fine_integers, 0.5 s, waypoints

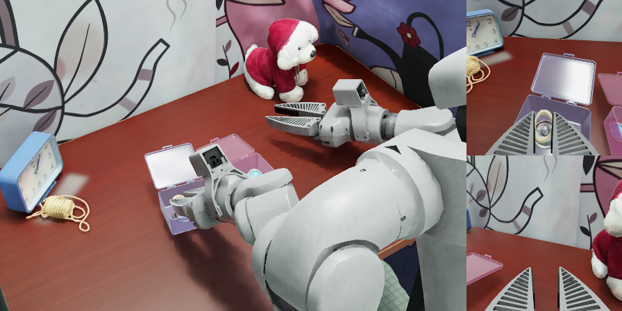R 433 -201 54, 86 44 -25, 45 -89 0, 34. L 345 93 47, 77 3 -64, 4 -100 0, 23. Base. Camera -455 547 1004, 60 -43 -68, -58 -81 0
43346,-20148,5366,-22178,-5270,-17156,3369,34532,9329,4659,-28255,-597,-13281,2336,0,0,0

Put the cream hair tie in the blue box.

43369,-20140,5378,-22206,-5275,-17141,3451,34453,9201,4382,-28345,-488,-13207,3859,-12,-8,-3
